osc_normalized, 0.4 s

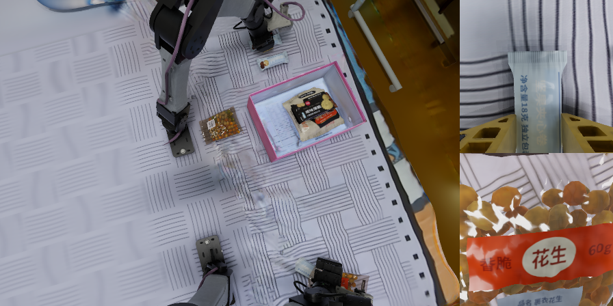R 293 -332 68, 42 -18 -89, -44 -90 -3, 83. L 364 431 14, 40 -1 -92, 0 -100 0, 30. Camera 105 -24 804, 4 15 -99, 96 -28 0

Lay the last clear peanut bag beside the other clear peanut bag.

[0.003, 0.003, 0.014, -0.006, -0.015, 0.003, -0.65, 0.000, 0.000, 0.000, 0.000, 0.000, 0.000, 0.45]
